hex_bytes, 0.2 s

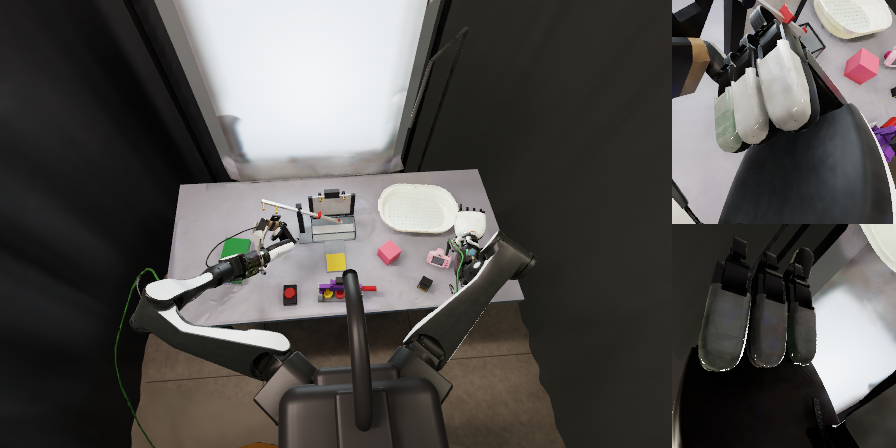R 432 1050 588, -21 81 54, -31 47 -82, 94, tips 29 130 73, 31 13 84, 25 72 2, 41 69 -11, 56 66 -23. L -209 1024 591, -32 45 83, 90 43 12, 39, tips 28 -105 74, 31 -43 82, 11 -76 7, 25 -76 -5, 40 -76 -18. Camera 1219, 1 87 50, 100 -1 0

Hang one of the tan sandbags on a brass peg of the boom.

800800800800800800000800800800800800800800800800800800800800800800813816817800800800FFF800800800800800800800800800800800800800800800
